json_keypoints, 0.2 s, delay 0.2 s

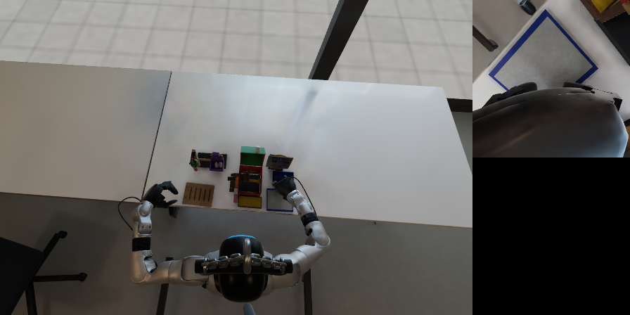R 328 -192 36, -11 6 -99, 72 70 -3, 32, tips -30 61 135, -29 97 126, -56 38 53. L 259 265 184, 3 -87 -49, 100 4 -1, 21, tips 29 68 127, 29 96 124, 58 42 50. Camera 26 15 1137, 40 1 -92, 3 -100 0
{"right": {"points": [340.9, -200.0, 154.9, 309.1, -210.2, 36.8, 346.3, -174.3, 35.0], "thumb": [-29.8, 60.9, 134.7], "index": [-28.9, 96.8, 126.2], "middle": [-56.1, 38.5, 53.1]}, "left": {"points": [255.1, 368.9, 243.7, 279.2, 265.5, 184.1, 238.1, 263.7, 184.7], "thumb": [28.6, 68.0, 127.3], "index": [29.2, 96.0, 123.8], "middle": [58.3, 42.5, 50.4]}}

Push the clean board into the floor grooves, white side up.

{"right": {"points": [341.8, -202.2, 152.5, 304.6, -211.9, 35.2, 346.8, -172.4, 32.8], "index": [-28.7, 96.1, 126.0], "middle": [-56.1, 38.5, 53.0]}, "left": {"points": [255.0, 369.0, 243.7, 282.2, 265.7, 184.2, 235.4, 263.6, 184.8], "thumb": [28.5, 68.8, 127.1], "index": [29.0, 95.1, 123.5]}}
